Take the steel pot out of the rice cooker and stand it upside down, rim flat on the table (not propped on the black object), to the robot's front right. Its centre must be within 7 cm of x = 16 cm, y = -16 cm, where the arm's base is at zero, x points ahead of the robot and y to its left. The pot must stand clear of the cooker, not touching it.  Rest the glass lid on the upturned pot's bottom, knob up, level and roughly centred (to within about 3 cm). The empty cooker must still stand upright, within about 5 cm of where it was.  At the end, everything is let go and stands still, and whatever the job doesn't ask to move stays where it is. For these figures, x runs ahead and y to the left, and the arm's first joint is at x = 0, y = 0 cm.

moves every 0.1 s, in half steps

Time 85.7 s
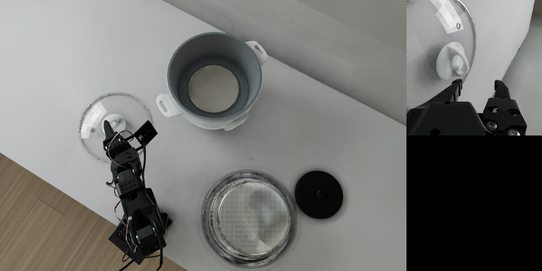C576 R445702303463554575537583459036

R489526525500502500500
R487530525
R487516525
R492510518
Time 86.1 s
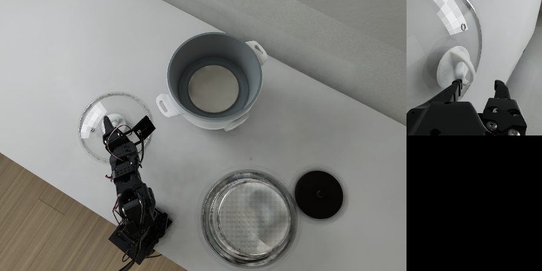C576 R443708307464556575538582457036

R493508516502500500495
R493506516502500500495
R493506516
R493506514
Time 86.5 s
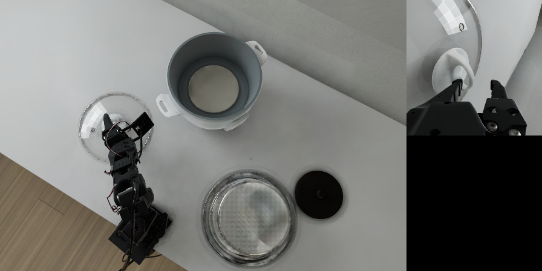C576 R442710310464556575538582458032

R496502509
R494498510500500502481
R493498514500500502481
R492498512500500500488
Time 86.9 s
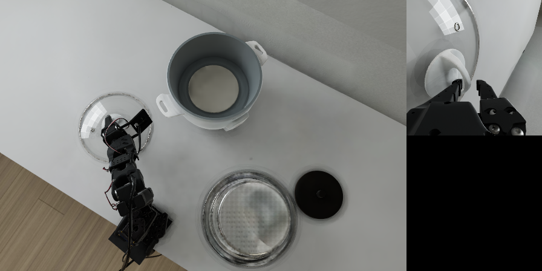C576 R441709312464555575538582458015

R497498507500500500485
R498498502500500502487
R498498502500500502494
R498500502500500500494
R498500502500500500494
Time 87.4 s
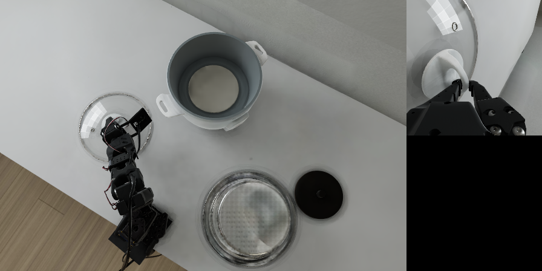C576 R441709312464555575538583459006

hold
hold
hold
hold
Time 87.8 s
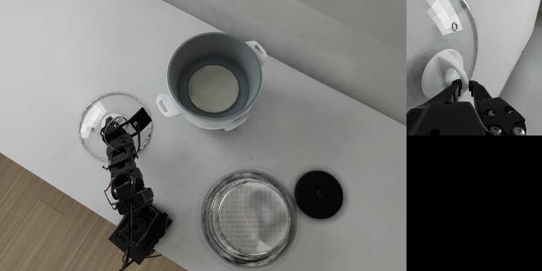C576 R441709312464555575538583459006

R500474500
R500450500
R498434502
R498424509510500506494
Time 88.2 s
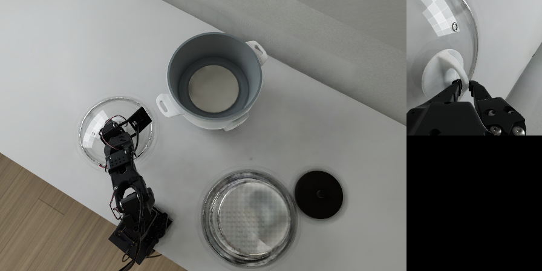C576 R442705310466564569542576451006

R495436513514500509494
R495458513514502509494
R498474509510500506494
R497476507512500506494
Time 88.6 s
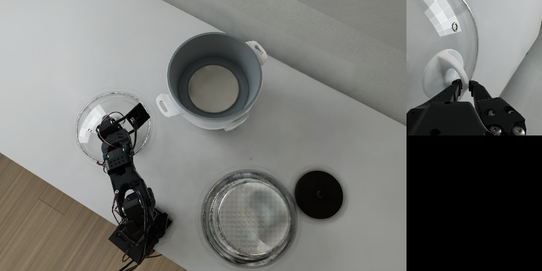C576 R441702311465562570542578453006

R498476509512500506494
R498474509512502508494
R497478507510502506494
R497484507507500505494
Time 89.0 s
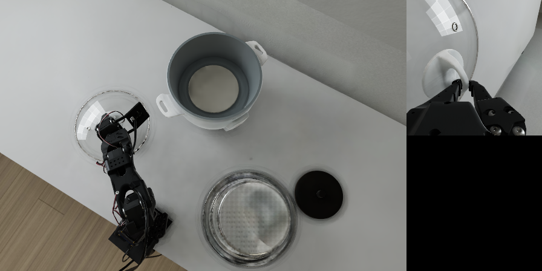C576 R441700311464559572541580455006

R499490504
R500496500
R498496500
hold
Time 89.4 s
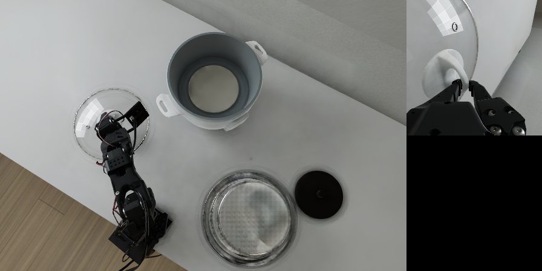C576 R441699312464558573540581456006

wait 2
R503456497
R506412492
R513390495505504503494
R517394494502506502494
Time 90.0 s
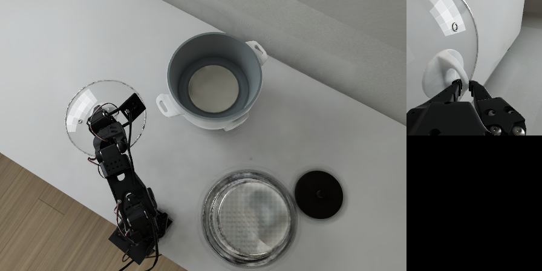C576 R442681310463557573540581457006

R536410496498514500494
R552412504500524500494
R570434509498534498494
R578450509498540498494
